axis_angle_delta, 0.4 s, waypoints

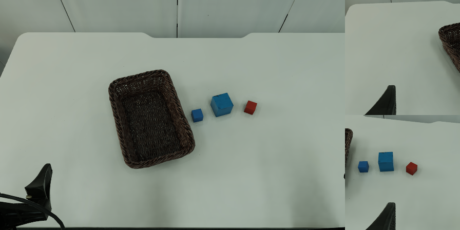R 109 -280 288, 85 18 -49, 20 -98 -2, 100. L 118 313 295, 86 3 -50, 1 -100 -4, 100. Camera 5 62 672, 49 -1 -87, -3 -100 0

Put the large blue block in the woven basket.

right position: 5.0 -1.9 -1.1; rotation: 0.05 0.77 -0.64 13.0; gripper: 9.3
